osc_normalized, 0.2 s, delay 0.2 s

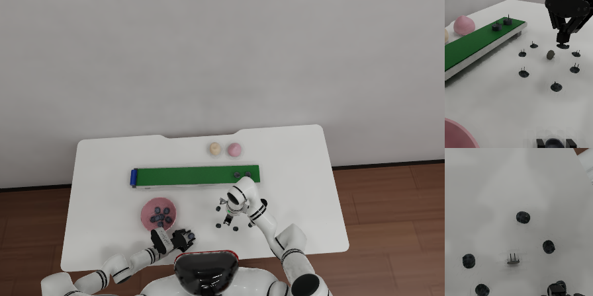R 279 -75 80, -6 11 -99, -87 48 10, 1. L 227 95 21, 36 -66 -66, -88 -48 0, 31. Camera 65 -43 1296, 40 -2 -92, -8 -100 -1

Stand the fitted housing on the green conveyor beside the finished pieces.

[-0.010, 0.114, 0.018, -0.013, 0.050, -0.290, 1.00, 0.005, 0.002, -0.005, -0.022, -0.018, -0.004, 0.43]
